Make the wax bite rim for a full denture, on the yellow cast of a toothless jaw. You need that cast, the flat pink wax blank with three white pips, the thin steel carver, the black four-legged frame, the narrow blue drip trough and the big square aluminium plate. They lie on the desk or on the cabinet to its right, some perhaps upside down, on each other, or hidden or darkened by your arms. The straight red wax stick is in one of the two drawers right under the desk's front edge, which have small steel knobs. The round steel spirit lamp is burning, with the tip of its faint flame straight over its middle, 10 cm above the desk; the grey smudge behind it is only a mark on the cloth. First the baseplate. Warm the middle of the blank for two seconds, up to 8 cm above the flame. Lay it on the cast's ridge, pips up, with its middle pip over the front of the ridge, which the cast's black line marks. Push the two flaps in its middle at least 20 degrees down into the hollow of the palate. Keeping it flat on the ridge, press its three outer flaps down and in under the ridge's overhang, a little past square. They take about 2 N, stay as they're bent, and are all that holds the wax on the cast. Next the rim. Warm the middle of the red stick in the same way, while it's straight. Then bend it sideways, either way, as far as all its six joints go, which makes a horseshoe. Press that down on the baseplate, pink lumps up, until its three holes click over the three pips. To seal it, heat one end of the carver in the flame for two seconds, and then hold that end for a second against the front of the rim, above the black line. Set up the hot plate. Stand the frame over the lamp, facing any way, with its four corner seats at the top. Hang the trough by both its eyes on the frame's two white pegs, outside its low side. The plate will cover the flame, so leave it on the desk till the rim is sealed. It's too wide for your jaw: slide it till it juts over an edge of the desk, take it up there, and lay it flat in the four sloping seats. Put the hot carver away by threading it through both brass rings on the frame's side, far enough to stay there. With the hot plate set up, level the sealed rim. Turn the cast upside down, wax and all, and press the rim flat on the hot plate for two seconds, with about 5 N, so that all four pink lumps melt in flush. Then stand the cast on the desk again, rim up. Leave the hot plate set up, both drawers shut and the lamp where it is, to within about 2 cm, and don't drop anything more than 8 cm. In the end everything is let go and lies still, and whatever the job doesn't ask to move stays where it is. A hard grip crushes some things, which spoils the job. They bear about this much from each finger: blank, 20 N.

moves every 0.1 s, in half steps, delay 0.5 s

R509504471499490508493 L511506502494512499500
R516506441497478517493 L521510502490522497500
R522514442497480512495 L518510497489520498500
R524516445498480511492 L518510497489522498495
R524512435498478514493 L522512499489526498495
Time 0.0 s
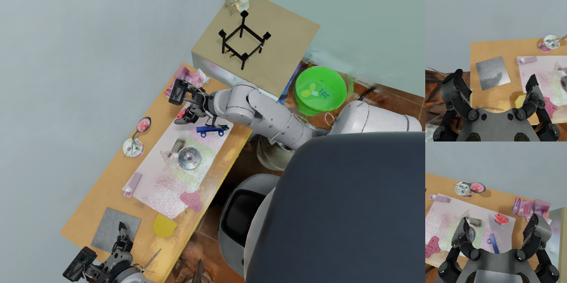C575 R471678331422558522527500596121e589675290 L419677224434558548557498582121e525671161

R523514443497480512500 L515512497489520498500
R522514442497480512493 L516512498489520498500
R524514438496478515493 L521512502489524498500
R523518443495480511500 L517512500489520498500e472486461
R523518441497480510493 L517512500489522498495e466482458
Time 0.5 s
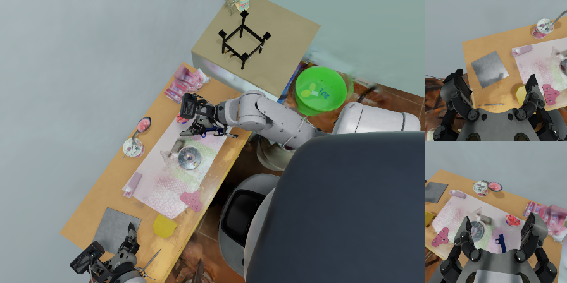C575 R474679316411546505508504600109e601672286 L424679225446563555574503568117e522669156

R522514432496476515493 L522512499488526497495
R522518442497478512500 L519512499489522498500
R521520445498480511495 L518510501489522498500
R521514435498478514500 L524514502488526497500e459472458
R521516440497480512500 L518510501489522498500e458468454
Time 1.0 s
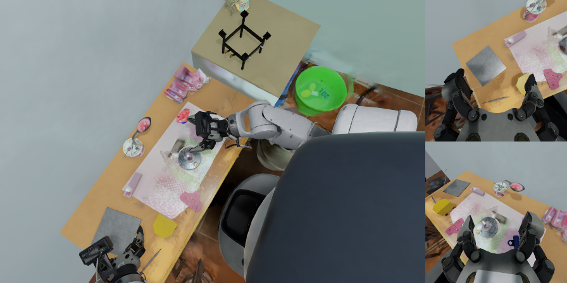C575 R479680301406532487488506599100e612667283 L429682225459570559585507552115e516667148

R521516440497478512500 L518514497487522499495
R523514433498476514500 L523514501489526498495
R520514443498480511500 L517512500490522497500e460468470
R521514440497478512500e503496538 L517510500489520498500e454462467
R521512435497476517500e496498548 L520514497486524498500
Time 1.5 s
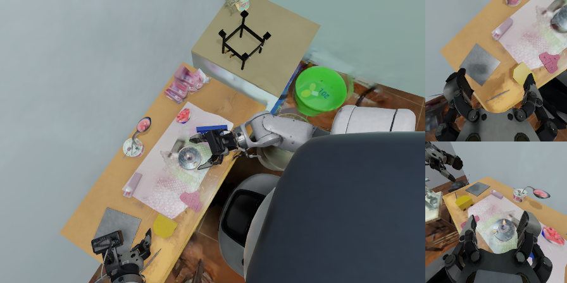C575 R483682285407518467468505595093e617664284 L435685226473576559594509532112e508662141

R519514441499478513500 L520512500489524498500
R509510471499488506500 L520512500489526498500e454462482
R501504494 L527516500485532496500e444454481
Re501496522 L528520497482534499500
Re502494523 L528516501483534497500
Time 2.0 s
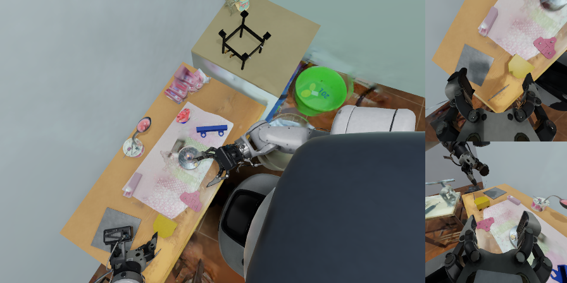C575 R488684269414504449449501586093e618663289 L441688226487582556599509510108e499654134

L516508501490520497500e462466496
L510508500492516499500e460460492
L515512494487522499500
L519510499490522500500
L508506501496512501500
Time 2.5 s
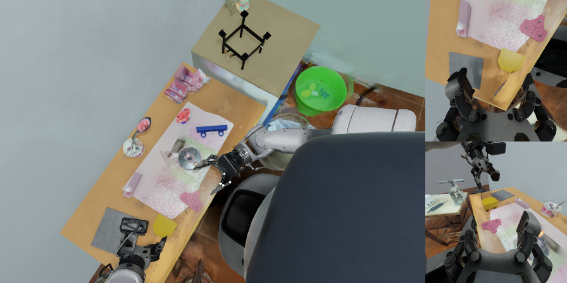C575 R489686266417502444444500583093e617662294 L448692227504589546598505481108e489647133

Re502496516 L510506503496508498500e473468497
Re502494516 L511506502493512498500e466462498
L508508494490514500500
L510508497493514500500
L513508501494514499500e478478507
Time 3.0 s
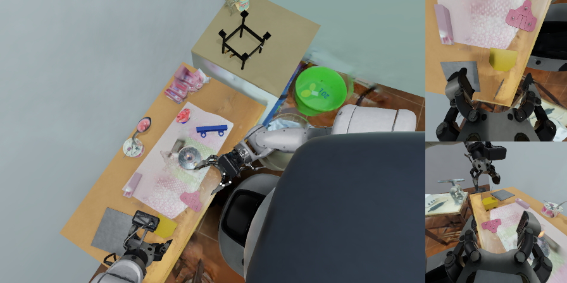C575 R489686266417502444444500583093e617662295 L451693227511591539594503466108e481642134

L508504501496508498500e480478503
L498500497
hold
hold
hold
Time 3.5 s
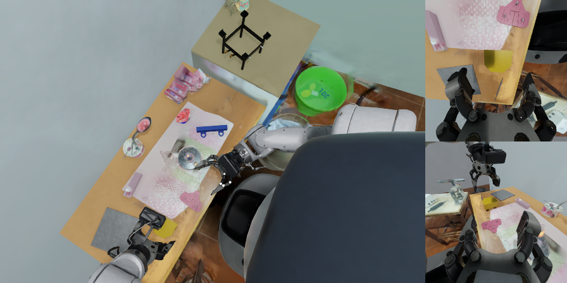C575 R489686266417502444444500583093e617662297 L455695228517593533589500455108e476638135

hold
L502524506
L507544512
L512540513
L510530510e491494504
L507528510e488488504
L502526503
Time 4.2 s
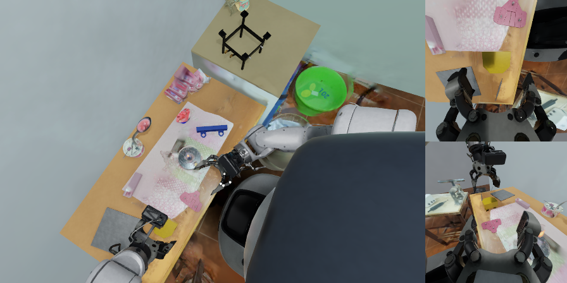C575 R489686266417502444444500583093e617662297 L454696228516594531589500455108e474636136

L504520505
L505516506
L504514505
L504514505e491492502
L505514506e490488503
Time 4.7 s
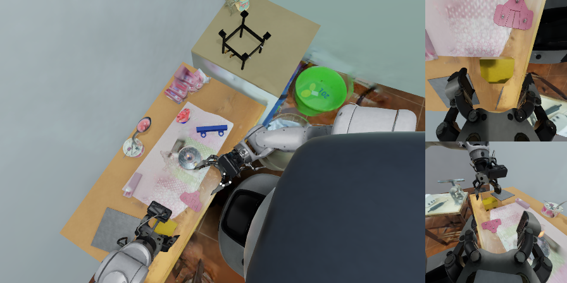C575 R489686266417502444444500583093e617662297 L456705230517594531589499455108e474638138

L501514502
L500510500
L501504502500502500460
L503502500500502500460
L503500500500500500460
